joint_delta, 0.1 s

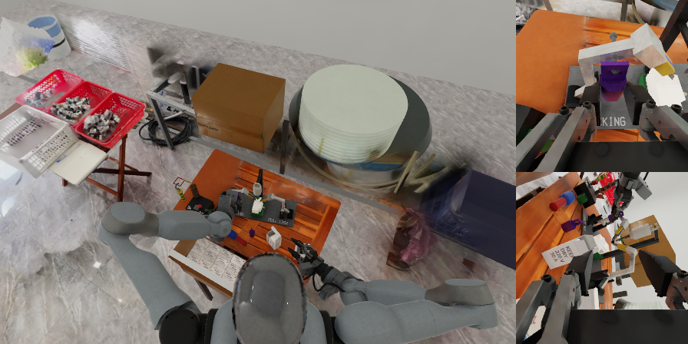R joints 3 15 -97 123 -16 -5 39, 361 -92 155, 69 70 -17, 39 -16 91, 54. L joints 140 51 -74 -108 -115 -12 -42, 592 145 119, 76 -15 -64, -19 -98 0, 26. Camera -110 4 1338, 57 3 -82, 3 -100 -2

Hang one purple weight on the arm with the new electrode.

R500500500500500500500501 L501505497511496505507474
